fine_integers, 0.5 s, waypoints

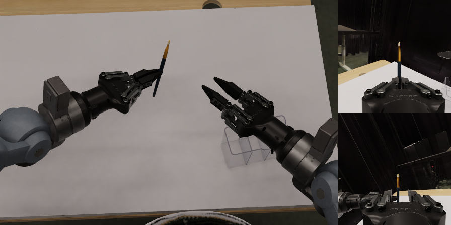R 462 -82 224, 72 69 -9, 60 -68 -43, 35. L 523 18 163, 51 -82 -27, -81 -56 17, 6. Camera 31 18 1161, 38 -2 -93, -5 -100 0
46187,-8250,22373,-18562,-3031,-14115,3501,52288,1822,16316,18959,-8427,13002,608

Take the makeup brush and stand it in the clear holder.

54360,-375,21258,-18520,-3032,-14050,3466,52285,1837,16296,18970,-8420,12994,0
